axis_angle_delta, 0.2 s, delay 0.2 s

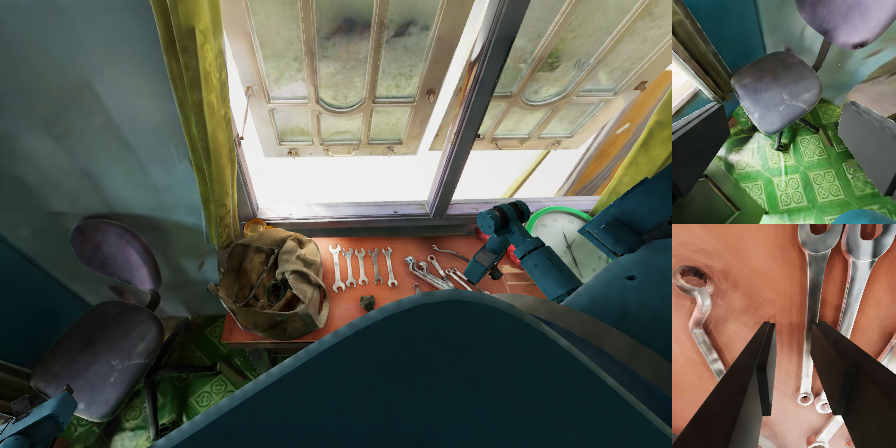R 240 -655 21, 0 0 -100, -17 99 0, 22. L 531 430 68, 73 3 -68, 3 -100 -2, 72. Base. Head -33 50. Camera 53 -34 874, 54 -34 -77, -54 -84 0

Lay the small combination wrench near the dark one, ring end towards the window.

right position: 0.0 -0.1 -0.3; gripper: 2.1
left position: 0.0 0.0 0.0
base: 0.0 0.0 0.0
